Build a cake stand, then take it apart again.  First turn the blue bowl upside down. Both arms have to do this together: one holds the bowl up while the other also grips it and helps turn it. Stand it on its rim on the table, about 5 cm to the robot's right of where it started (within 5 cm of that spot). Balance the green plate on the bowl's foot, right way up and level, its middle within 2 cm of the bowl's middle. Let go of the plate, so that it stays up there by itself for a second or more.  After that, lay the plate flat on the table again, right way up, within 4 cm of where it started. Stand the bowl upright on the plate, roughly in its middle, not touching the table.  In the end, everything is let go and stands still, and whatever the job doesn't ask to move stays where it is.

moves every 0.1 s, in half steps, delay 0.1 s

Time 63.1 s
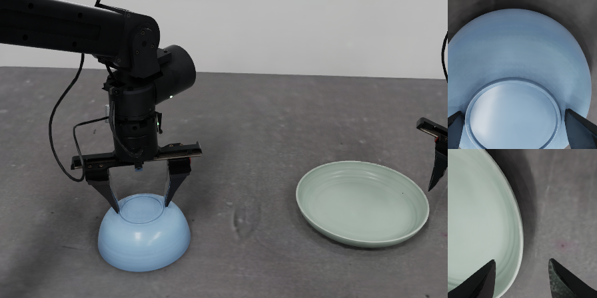C534 R577635421467594508589534470034 L470637415499600499598502519062

R498490502 L498508498498502502487
R498490502 L498508498498500502487
R498488502 L498508498498502502487
R500490502 L498508498
R500490502 L498508498
R498490502 L498508498
R498490502 L498508498
R498490502 L498508498
R498490502 L498508498
R500488502 L498508498
R500490502 L498508498
R498490502 L498508498
R498490502 L498508498
R498490502 L498508498
R500490502 L498508498
R500490502 L498508498
R498490502 L498508498
R498490502 L498508498
R500490502 L498508498
R500490502 L498508498
R498490502 L498508498
R498490502 L498508498
R498490502 L498508498
R498490502 L498508498
R500490502 L498508498
R498490502 L498508498
R498492502 L498508498
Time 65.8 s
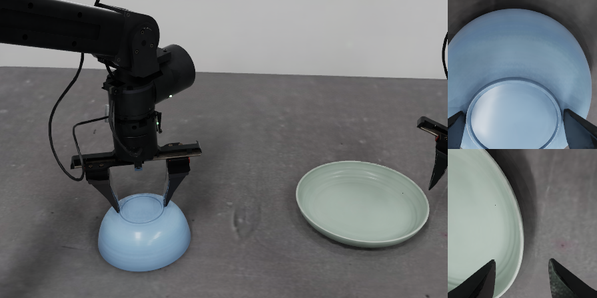C534 R577635421467594508589534470034 L470637415499600499598502519062

R498494502 L498508498
R498494502 L498508498
R498494502 L498508498
R492490502504500506500 L498500498
R488488501504500508500 L498494498
R478480499507500514500 L502482498500500496490
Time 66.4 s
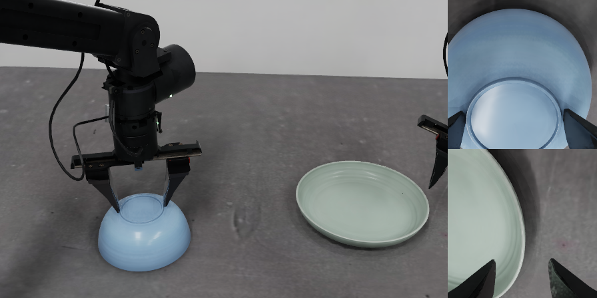C534 R576634421466593510589536470034 L470637415498600498598502519062

R470474498507500520500 L504468500501500490490
R460464496510502528500 L510458501503500478490
R452458495512502531500 L518456503506500470490
R446452493512502533500 L524462503508502462490
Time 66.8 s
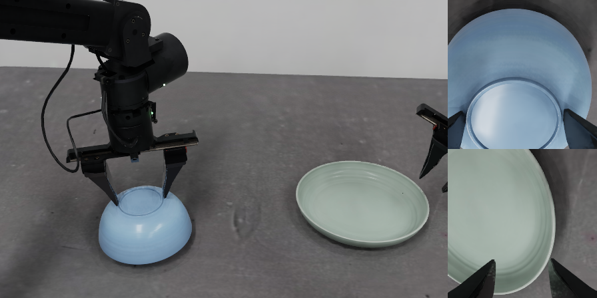C534 R570628420453587515583549472034 L470632415508600500598493519062

R444450495512502535500 L528468504508502458490
R444450495512504537500 L531468508509502453490
R444448493512504537500 L533468508509502453490
R444446495512504537500 L533466508511502451490
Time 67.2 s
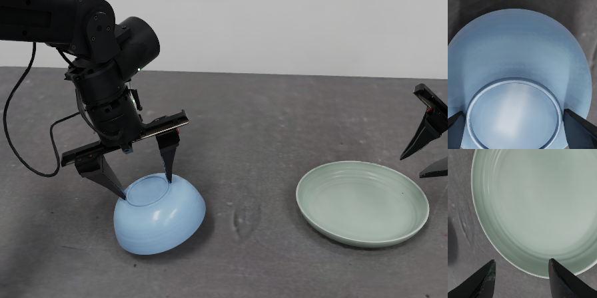C534 R562621419439576521572565475034 L473628415529596503594471519062

R444446497514502537500 L533464510511502451490
R442448497514502537500 L535462510511502451490
R442448497514502535500 L535460510511504451490
R438450499514502535500 L535458510511502451490
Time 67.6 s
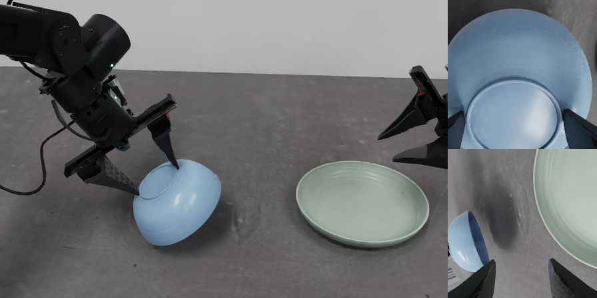C534 R550611418423557528553582480034 L478624416556583508581444518062

R436452500514504537500 L533454510513502451490
R432456500514504537500 L533454510513502451490
R430458502514502537500 L533452510513502449490
R426458502514502537505 L531452508513504449490
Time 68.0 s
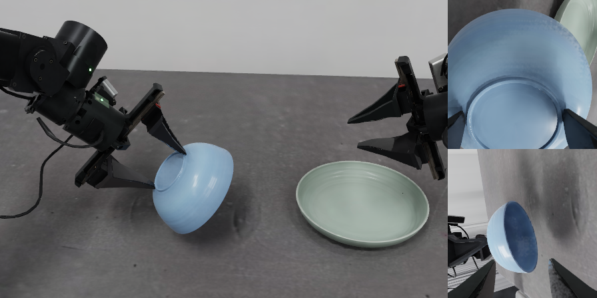C534 R537605417414537534534593486034 L482620417575565513563424516062

R428458504514502535505 L531448508515504451490
R454464507511502523500 L522456507512504465490
R462466506511502519500 L520456507512504469490
R462472500509502520500 L518460505510504469490
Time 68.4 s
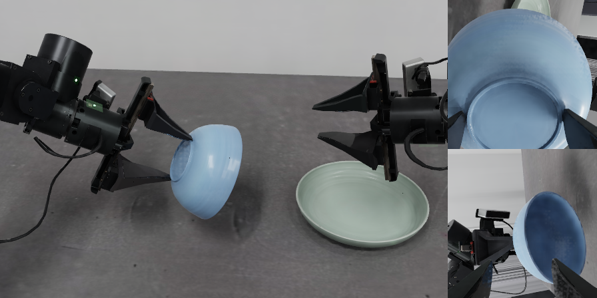C534 R527601417409521537518598491039 L485616418587547516545412513062

R462474500509502520500 L518462503510504469490
R474476503509502514500 L514464501511504475490
R478478501507502512500 L510466501509504477490
R480482499507502510500 L510468501509504479490
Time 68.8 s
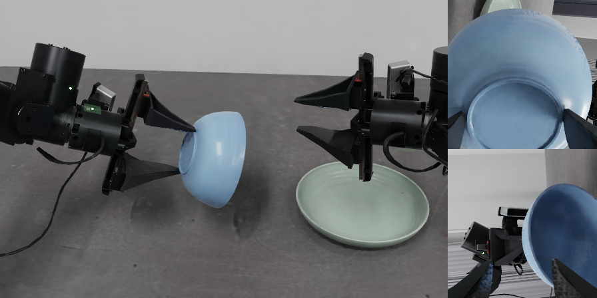C534 R521599417408512538510599494039 L487614418592536517534407511062

R482484499507500510500 L510472499509504481490
R486486501506500508500 L510472497509504483490
R486486501506500508500 L510472497509504483490
R486486499504502508500 L510472497509506483490
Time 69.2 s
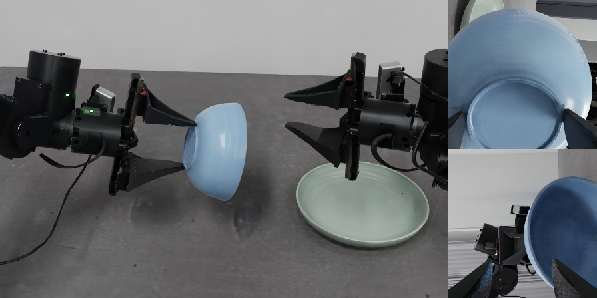C534 R517597416408505538504600496039 L488612419594527519526404510062

R486488499504502508500 L508472498509506485490
R490490499504500506500 L506476496507506488490
R496492500 L504478496508504492490
R500492500 L504482496506504494490
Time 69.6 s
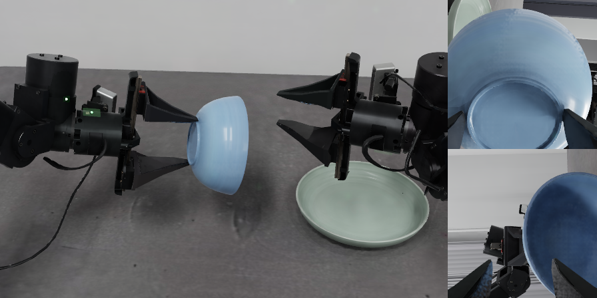C534 R515597416408502539501600497039 L489611419596522519521403509062

R500494498 L502482496506504496490
R500494498 L502482496508504496490
R500494498 L502484496508504496490
R500494498 L502482496508504496490
R500494498 L504482496508504496490
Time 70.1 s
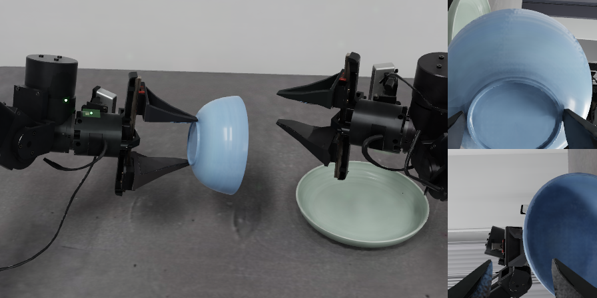C534 R515596416408502539501600497039 L489611419596522519521403509062

R500496498 L504482496506504496490
L502482496506504496490
L502482496508504496490
L502484496508504496490
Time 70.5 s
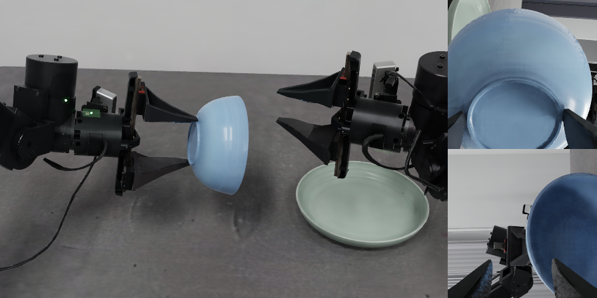C534 R515596416408501539501600498039 L489611419596522519520403509062

L502482496508504496490
L504482496508504496490
L504482496506504498490
L502482498508504498490
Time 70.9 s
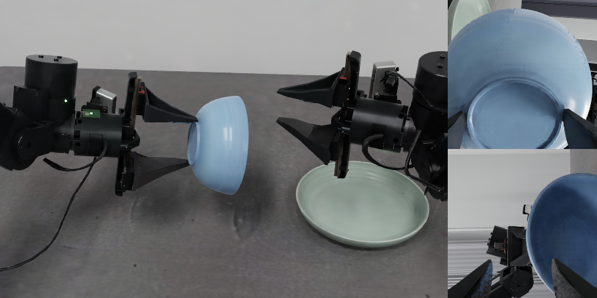C534 R515596416408501539501600498039 L489611419596522519520403509062

L502482498508504496490
L502482498508504496490
L502480498508504496490
L502482498508504496490
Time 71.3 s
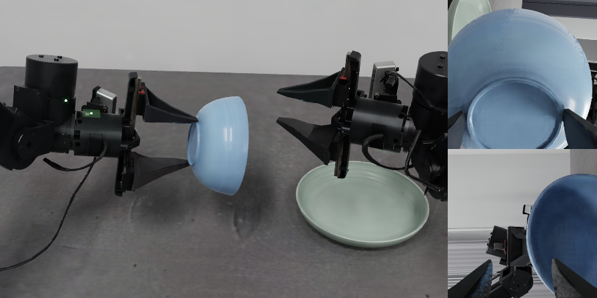C534 R515596416408501539501600498039 L489611419596522519521403509062

L502482498508504496490
L502482498508504496490
L502482498508504496490
L502482498508504496490
L502486498506504498490
L502490498
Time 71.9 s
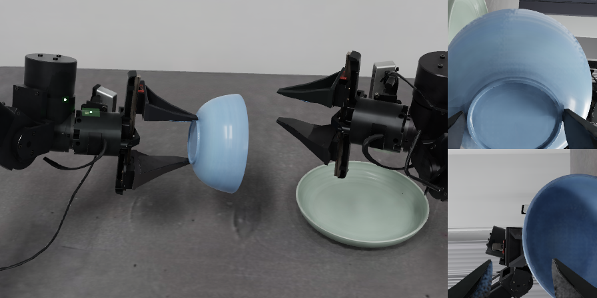C534 R515596416408501539501600498039 L489610419596521518520402507062

L502494500
hold
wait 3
R492500502
R484498505
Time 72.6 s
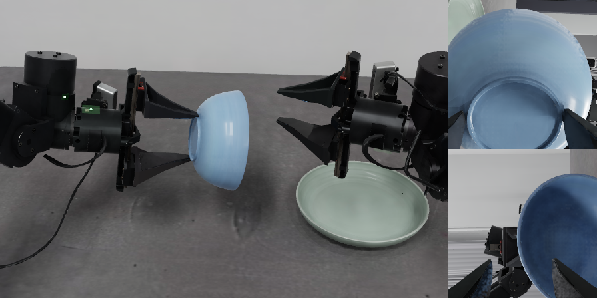C534 R515596416408501539501600498039 L489609419596520518519402506062

R469498512
R461496516
R473498514
R477498513502502500492
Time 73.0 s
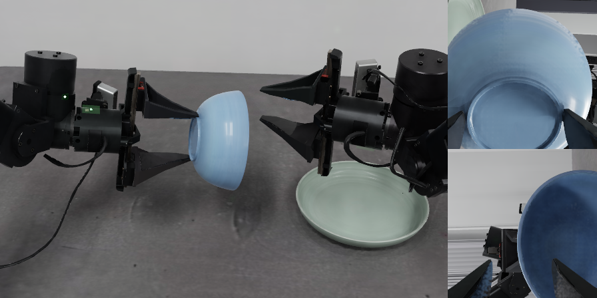C534 R509596418408501538500600497039 L489609419596520518519402506062

R475498513502502500492
R473498514502500500495
R483496511
R486498509
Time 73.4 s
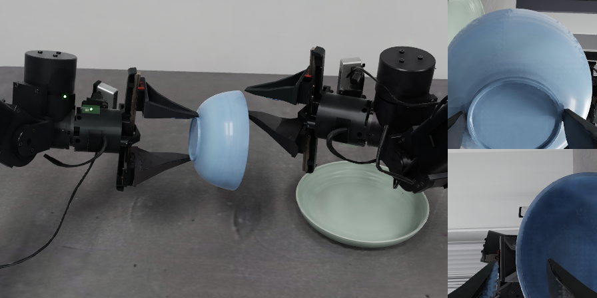C534 R505596420408501538500600497032 L489609419596520517519402506062

R484498509
R484498509
R484498509
R488498507
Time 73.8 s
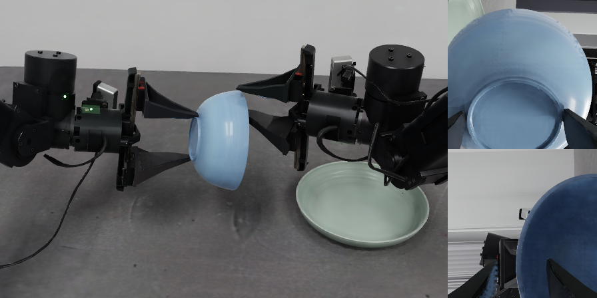C534 R502596420408501538500600497032 L489609419596520517519402506062

R492498506
R492498506
R494500504502502500473
R496500504502502500473
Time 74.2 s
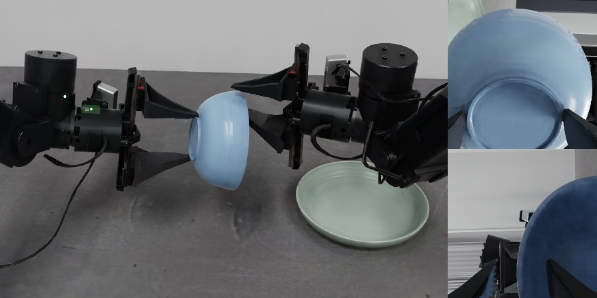C534 R501596421408501538500600497018 L489609419596520517519402506062

R498498504502500500487
hold
hold
hold
R500500502500500500506
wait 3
R500500502500502500490 L500500498500500500517
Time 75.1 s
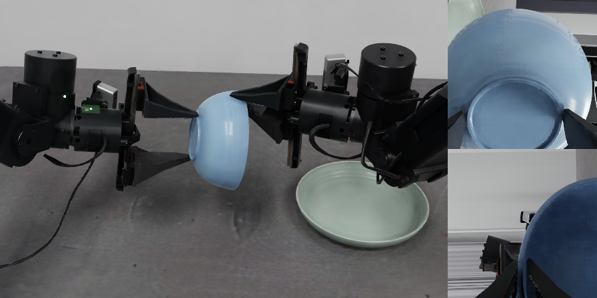C534 R501596422408501538500600498005 L489609419596520518519402506061

L500500498500500500517
L498500500500500500511
L498504502
L498504502
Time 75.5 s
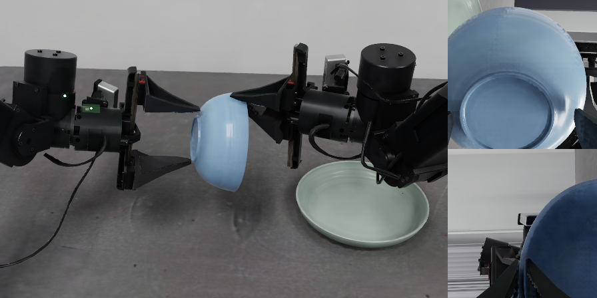C534 R501596422408501539500600498004 L489608418597519517519402504076

L498504504
R500500498502500498497 L496504504
L494504502
R506506500503500490497 L486504501
R512512501503500484497 L476502499
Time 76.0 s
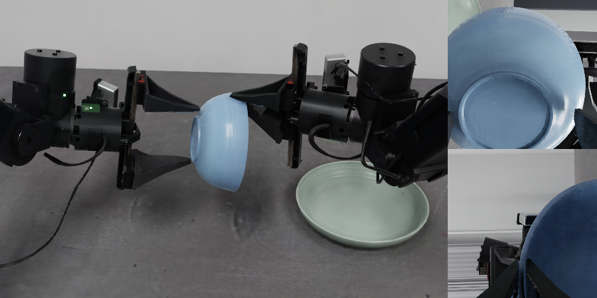C534 R501596421408503539502600498004 L489607418597519517519402504076

R518520505506498472497 L458502494
R522526505508498464497 L445500491
R524532503508498460497 L433498488
R526534501506498458497 L427496486
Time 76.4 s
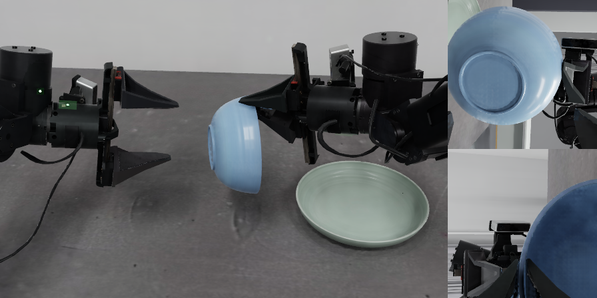C534 R504599423410517540519598502004 L481606417597519518518402503076

R520526501504498470497 L447500489
R522526501506498470497 L455502486494500500506
R524526505508498464497 L447502487494498500506
R530528506510500455497 L455502490496498500505
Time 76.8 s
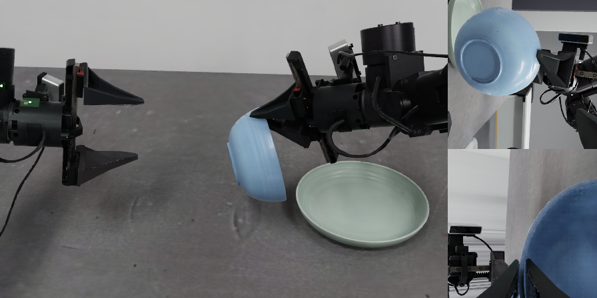C534 R508604423415535539540592504004 L470604415597518518518402504080

R532532504509500453497 L469504492
R532534502508498456497 L484506493
R530532502508498456497 L492506496
R530530504510498455497 L498506500
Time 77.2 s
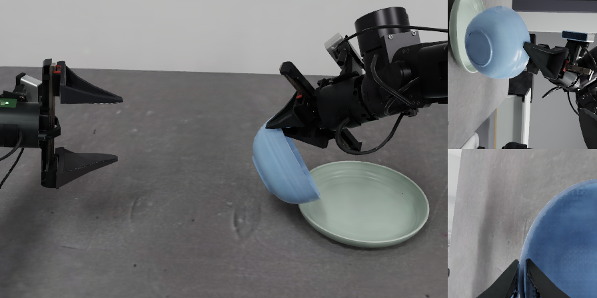C534 R515610424430558542567574509004 L465603414597518518518402504083

R532530504510498455497 L498504500
R532530506508498456497 L498504500
R532528506507498454497 L498504500
R532528506507498454497 L498504500
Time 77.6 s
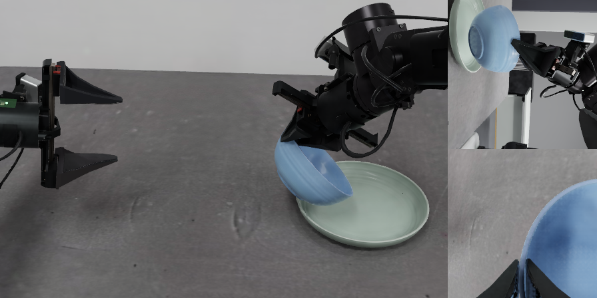C534 R520615425446571544583555513004 L465603414597518518518402504083

R534528504510498455497 L498506500
R534528506510500455497 L498506500
R535528508508500456497 L498504500
R534528506508500456497 L498506502
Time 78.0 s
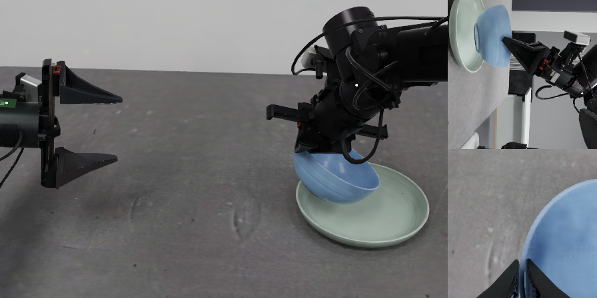C534 R525621426467581548594529516004 L465603414597518518518402504083

R536526506508500456497 L498506502
R535526508510500455497 L498504500
R536530506508502456497 L498504500
R530534506506502462497 L498504500
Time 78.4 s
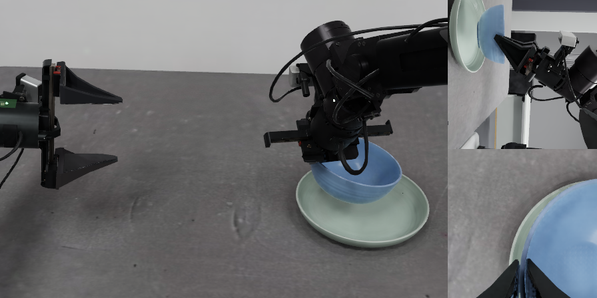C534 R531627427493585552598498518004 L465603414597518518518402504083

R526538507506502470497 L498504500
R518526503505500482497 L498504500
R510522503503500490497 L498506500
R506522506504502494497 L498506502
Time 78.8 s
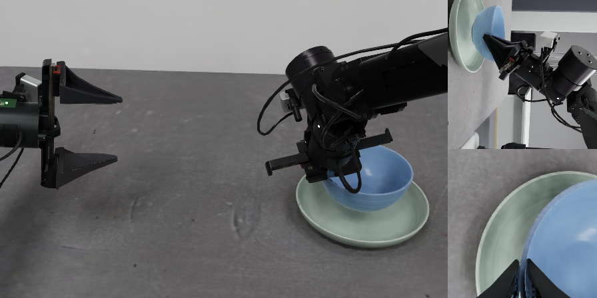C534 R534632427503584554597485518004 L465603414597518518518402504083

R506526502 L498504502
R506522502 L498504500
R504516502 L498504500
R504514502 L498504500
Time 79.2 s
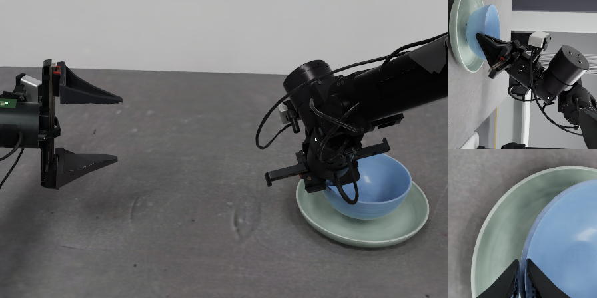C534 R534636428504584555597483518004 L465603414597518518518402504083

R504516502 L498504500
R504514502 L498504500
R506510500 L498504502
R506508500 L498504502
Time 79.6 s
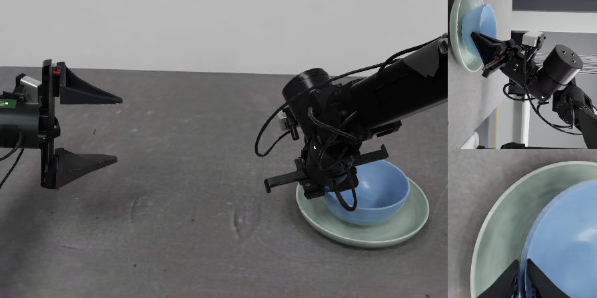C534 R534639428504583555597483518004 L465604414597518518518402505083

R506506500
R504506498
R504506498
R504506498
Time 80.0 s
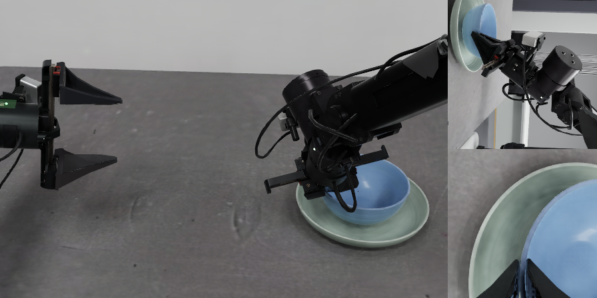C534 R535639428505583556597482518004 L465604414597519518518402505083

R504506498
R504506496
R504506496
R504504496
R504506496
R504506496
R504504496
R504504496
R504506496
R504506496
R504504496
R504506496
R504506496
R504504496
R504504496
R504506496
R504506496
R504504496
R504504496
R504506496
R504506496
R504504496498500498524
R504504496498500498524
R504506496498500498517
R504506496
R504504498
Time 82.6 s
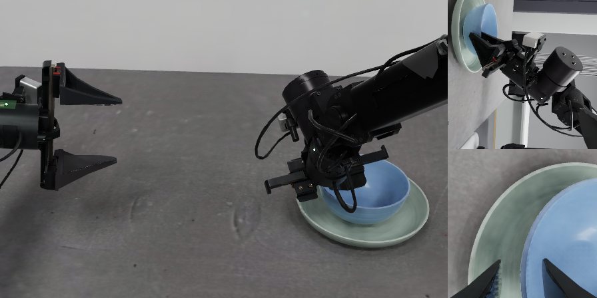C534 R535639428505583556597482518026 L465604414597519518518402505083

R502502498
hold
R502502498
R502500496
R501492490
R501482484
R503468476
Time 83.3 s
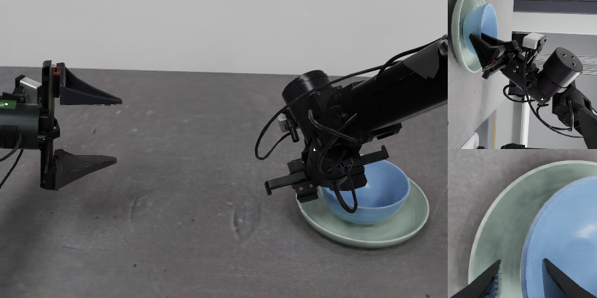C534 R534638427505583556596481519026 L465604414597519518518402505083

R504460470
R514450465498502500506
R524444463498504500506
R542438462498504500512
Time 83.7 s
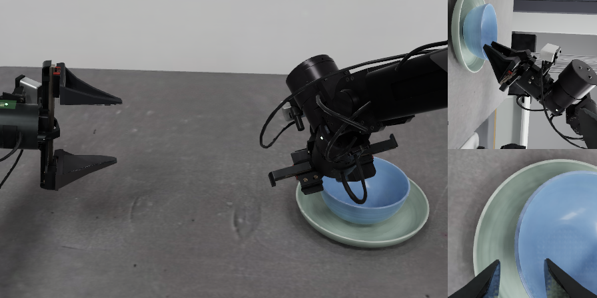C534 R536628421505583556596482519031 L465604414597519518518402505083

R554436463498502500510
R552444467496500500512
R544454471496498498508
R531470478496498498506
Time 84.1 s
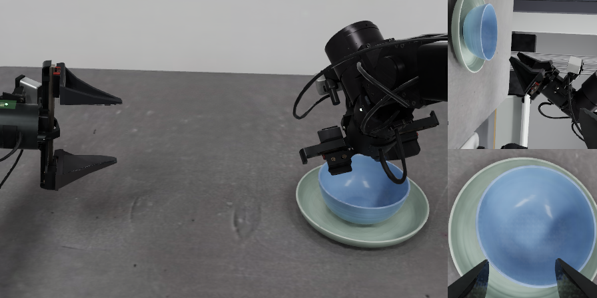C534 R546616416506583556597482516046 L465604414597519518518402505083

R519482485
R508492492
R502494496
R498496498
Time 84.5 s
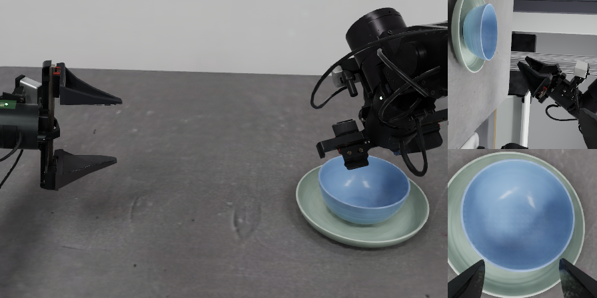C534 R549615414507583555597481517048 L465604414597519518518402505083

R498498498
hold
hold
hold
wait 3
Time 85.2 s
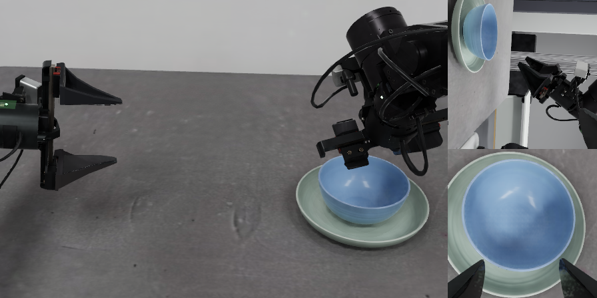C534 R549614414506583555597481517048 L465604414597519518518402505083

hold
hold
hold
hold
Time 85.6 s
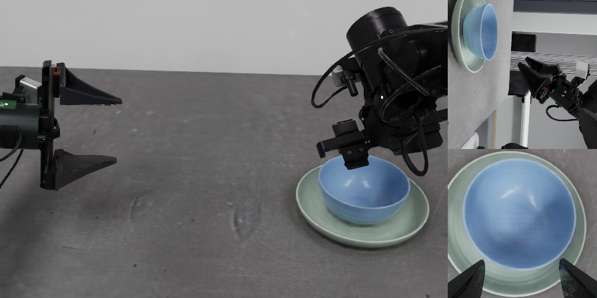C534 R549614414506583555597482518048 L465604414597519518518402505083

hold
hold
hold
hold
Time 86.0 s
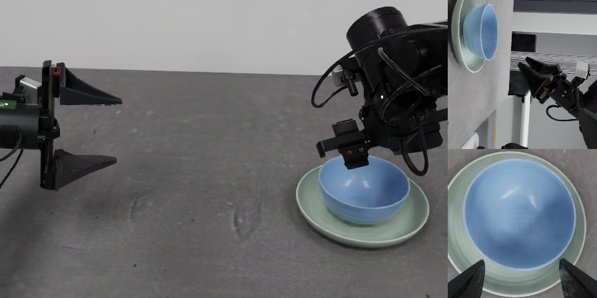C534 R549614414506583555597482518048 L465604414597519518518402505083

hold
hold
hold
hold
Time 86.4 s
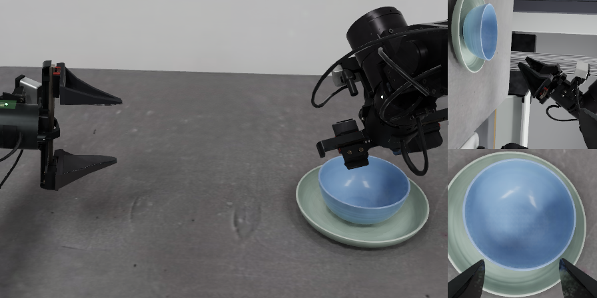C534 R549614414506583555597482518048 L465604414597519518518402505083

done
